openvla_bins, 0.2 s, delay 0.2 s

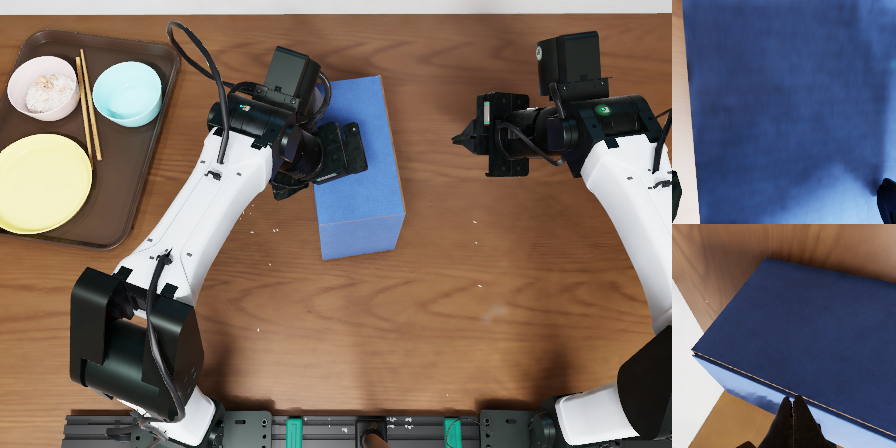R 170 -115 776, -53 -6 85, 2 100 8, 0. L -4 -76 809, 41 11 90, 89 -28 -37, 90. Camera 908, -1 -33 -94

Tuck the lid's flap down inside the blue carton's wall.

128 128 128 128 129 128 0 131 117 102 132 136 126 255
